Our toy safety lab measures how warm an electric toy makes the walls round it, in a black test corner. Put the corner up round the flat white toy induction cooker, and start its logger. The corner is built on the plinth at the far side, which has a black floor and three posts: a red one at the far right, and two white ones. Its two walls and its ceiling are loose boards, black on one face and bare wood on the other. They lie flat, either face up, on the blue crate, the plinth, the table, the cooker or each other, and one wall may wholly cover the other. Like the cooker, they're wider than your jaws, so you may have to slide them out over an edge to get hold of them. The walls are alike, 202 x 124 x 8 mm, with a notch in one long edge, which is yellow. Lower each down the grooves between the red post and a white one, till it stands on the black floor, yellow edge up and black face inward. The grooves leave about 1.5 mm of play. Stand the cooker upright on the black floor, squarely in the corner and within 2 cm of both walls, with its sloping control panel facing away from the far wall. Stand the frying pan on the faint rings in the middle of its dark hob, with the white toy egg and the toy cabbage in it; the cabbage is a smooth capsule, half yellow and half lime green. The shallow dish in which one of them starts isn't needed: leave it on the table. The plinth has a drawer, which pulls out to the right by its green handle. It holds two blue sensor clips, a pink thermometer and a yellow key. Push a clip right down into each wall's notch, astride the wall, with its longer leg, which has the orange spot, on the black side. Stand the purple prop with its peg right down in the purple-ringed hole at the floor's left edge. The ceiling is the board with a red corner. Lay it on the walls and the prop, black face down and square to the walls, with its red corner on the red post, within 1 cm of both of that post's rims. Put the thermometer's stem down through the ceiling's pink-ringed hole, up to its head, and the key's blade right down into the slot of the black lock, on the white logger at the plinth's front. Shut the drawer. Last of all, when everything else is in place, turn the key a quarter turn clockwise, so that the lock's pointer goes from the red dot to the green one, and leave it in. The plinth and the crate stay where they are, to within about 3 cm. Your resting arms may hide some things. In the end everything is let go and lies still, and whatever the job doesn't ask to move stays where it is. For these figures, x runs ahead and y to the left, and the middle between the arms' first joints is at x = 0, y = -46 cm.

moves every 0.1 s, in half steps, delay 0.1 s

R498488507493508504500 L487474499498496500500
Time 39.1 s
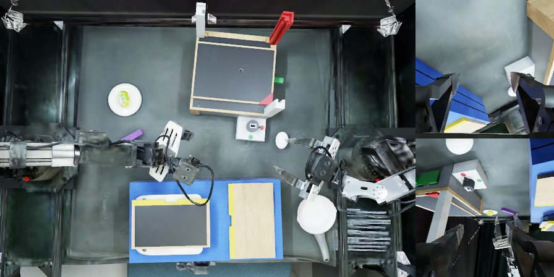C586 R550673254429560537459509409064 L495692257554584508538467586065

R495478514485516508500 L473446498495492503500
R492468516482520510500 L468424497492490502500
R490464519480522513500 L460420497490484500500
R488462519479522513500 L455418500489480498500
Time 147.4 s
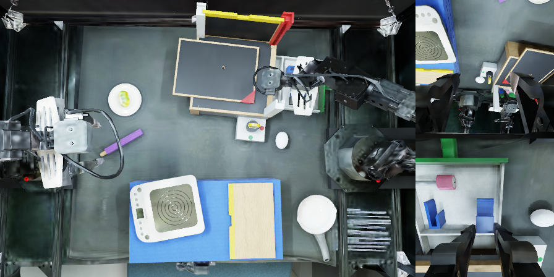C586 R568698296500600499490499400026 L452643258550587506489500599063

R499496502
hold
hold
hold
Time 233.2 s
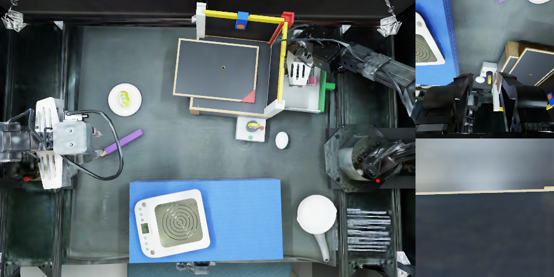C586 R571706316517599498513500599019 L452643258550587506489500599028

R494438508
R492454508
R491472506
R491482506
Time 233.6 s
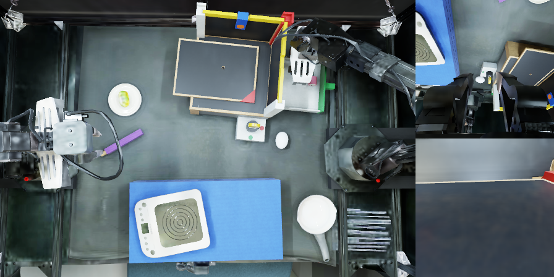C586 R571700316517598498513500599019 L452643258550587506489500599028

R491484506
R491486506
R493490506
R497494503
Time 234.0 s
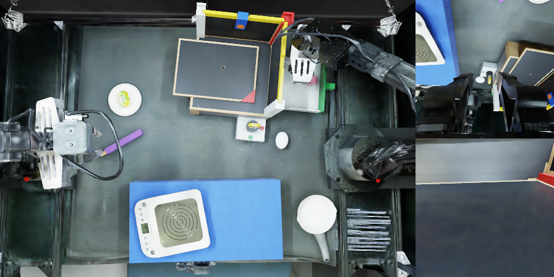C586 R570698316516599498513499599019 L452643258550587506489500599028

hold
hold
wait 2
R495470495501494504490 L520496499501508494500
R491440490504488509490 L541494498502516489500
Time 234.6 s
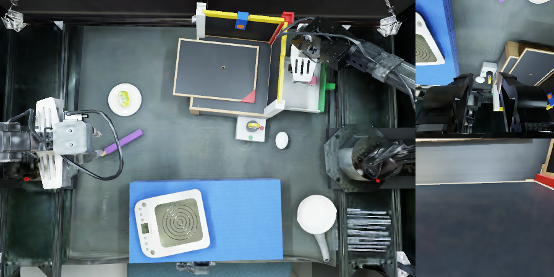C586 R570697316515599499512499599019 L452643258550586506490500599028

R490422484503486512490 L558490501501520485500
R491444488502490508490 L544490502501514487500
R485446481503484512490 L548486505501516485500
R479440474502476518490 L557484505502524483500
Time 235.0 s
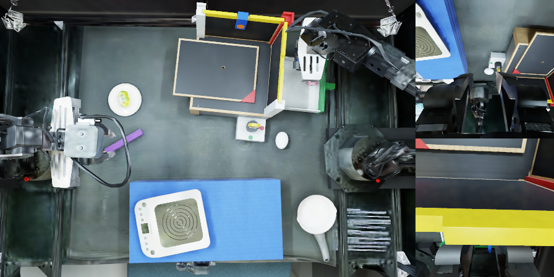C586 R569686315509600502505497600019 L459642257556583500501499600028

R479444474502478518490 L553484508500520484500
R478446468503476520490 L557480507500522482523
R473440463504470524490 L565478507501528479523
R479458472502478518490 L551480506500520484513
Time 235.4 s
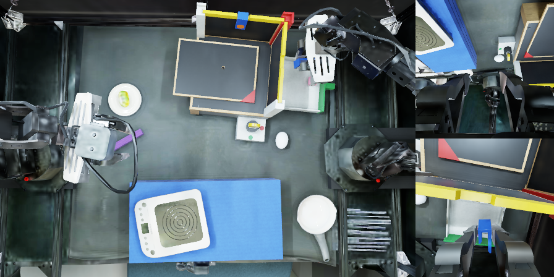C586 R565675311496600506491494599019 L469640257563578492517496598043

R476462469503476520490 L549482509500522482500
R473458463503472522490 L557478507501528479500
R469452456504466526490 L567474513500532475500
R467454455503464528490 L569474512498534476500
